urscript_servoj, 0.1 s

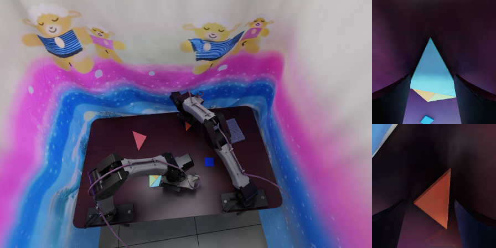R joints 28 146 130 -67 23 73, 468 -98 19, 29 -30 -91, -71 -70 0, 66. L joints -68 107 65 -48 0 42, 132 46 18, 0 0 -100, -94 35 0, 58. Camera -162 -41 1000, 53 -3 -85, -10 -100 -2
servoj([0.4950, 2.5568, 2.2742, -1.1633, 0.4096, 1.2667]) # right
rq_move(60) # right
servoj([-1.1890, 1.8684, 1.1401, -0.8388, 0.0038, 0.7374]) # left
rq_move(85) # left

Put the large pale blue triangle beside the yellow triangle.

servoj([0.4945, 2.5542, 2.2690, -1.1630, 0.4094, 1.2665]) # right
rq_move(62) # right
servoj([-1.1897, 1.8676, 1.1253, -0.8278, 0.0039, 0.7445]) # left
rq_move(98) # left
